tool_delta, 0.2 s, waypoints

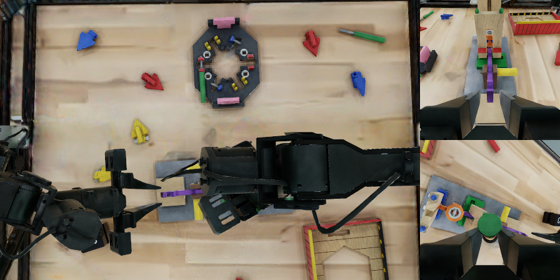R 41 659 -66, -22 93 -31, -84 -34 -42, 19. L -129 751 -68, 82 57 6, 7 1 -100, 26. Camera 870, -3 100 5, 100 3 0

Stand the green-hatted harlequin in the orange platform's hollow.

R504490492500509507481 L500500500500500500501
